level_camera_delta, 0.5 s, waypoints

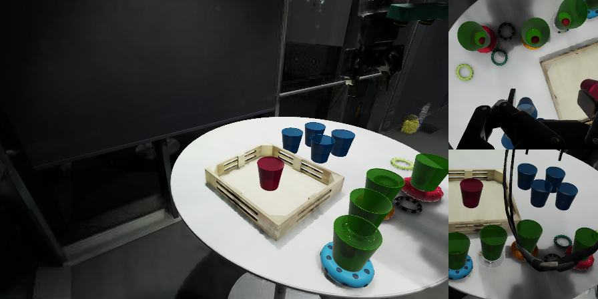R 346 163 546, 3 99 -12, -96 0 -29, 87. Camera 448, -2 49 87, 100 4 0

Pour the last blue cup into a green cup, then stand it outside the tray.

R485475450488500497501
